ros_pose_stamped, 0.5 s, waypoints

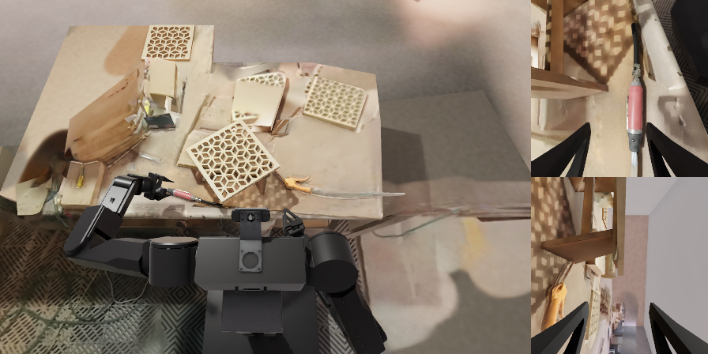R 255 -107 196, 91 43 0, 0 0 100, 59. L 394 375 133, 24 -63 -73, -85 23 -48, 54. Camera -183 -41 1359, 46 1 -89, 1 -100 -1
right_pose: {position: {x: 0.2549, y: -0.1069, z: 0.1957}, orientation: {x: 0.380, y: 0.597, z: 0.597, w: 0.378}}
right_gripper: {position: 0.0588}
left_pose: {position: {x: 0.3945, y: 0.3746, z: 0.1328}, orientation: {x: 0.506, y: -0.782, z: 0.357, w: 0.076}}
left_gripper: {position: 0.0543}

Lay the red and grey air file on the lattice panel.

right_pose: {position: {x: 0.2529, y: -0.1079, z: 0.1968}, orientation: {x: 0.381, y: 0.598, z: 0.597, w: 0.376}}
right_gripper: {position: 0.0600}
left_pose: {position: {x: 0.4201, y: 0.3850, z: 0.0761}, orientation: {x: 0.567, y: -0.763, z: 0.198, w: 0.237}}
left_gripper: {position: 0.0559}
